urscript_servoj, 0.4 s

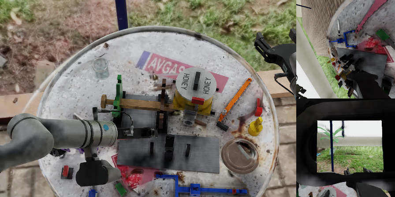R joints 24 122 -66 -122 -158 -68 170, 525 -222 254, 96 16 -25, 17 -99 2, 66. L joints -31 -83 123 96 101 41 -37, 386 32 47, 34 -68 -65, 20 73 -66, 0. Camera 12 29 846, 51 2 -86, 4 -100 0
servoj([0.4255, 2.1314, -1.1462, -2.1330, -2.7522, -1.1885, 2.9697]) # right
rq_move(0) # right
servoj([-0.5461, -1.4489, 2.1415, 1.6783, 1.7639, 0.7093, -0.6410]) # left
rq_move(255) # left

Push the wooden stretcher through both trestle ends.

servoj([-0.5864, -1.5156, 2.1661, 1.5979, 1.7897, 0.6874, -0.6239]) # left
rq_move(254) # left
